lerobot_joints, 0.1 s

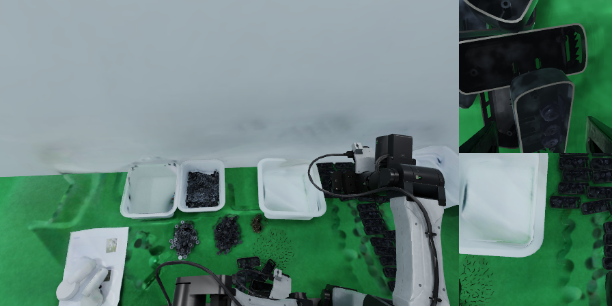R joints -13 76 99 -84 -6 -10, 274 -273 307, 49 1 -87, -1 -100 -1, 98. L joints -95 102 65 -65 -15 -78, 21 -28 41, 28 19 -94, -29 -92 -27, 59. Camera -55 77 884, 62 -2 -78, -4 -100 -1
{"right_j1.pos": -12.7, "right_j2.pos": 76.2, "right_j3.pos": 98.6, "right_j4.pos": -83.6, "right_j5.pos": -6.3, "right_j6.pos": -10.3, "right_grip.pos": 100, "left_j1.pos": -95.5, "left_j2.pos": 102.4, "left_j3.pos": 65.0, "left_j4.pos": -65.4, "left_j5.pos": -15.2, "left_j6.pos": -77.6, "left_grip.pos": 60}

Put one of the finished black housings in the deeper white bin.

{"right_j1.pos": -12.7, "right_j2.pos": 76.2, "right_j3.pos": 98.6, "right_j4.pos": -83.6, "right_j5.pos": -6.3, "right_j6.pos": -10.3, "right_grip.pos": 100, "left_j1.pos": -95.1, "left_j2.pos": 102.6, "left_j3.pos": 63.9, "left_j4.pos": -65.2, "left_j5.pos": -15.6, "left_j6.pos": -77.3, "left_grip.pos": 60}
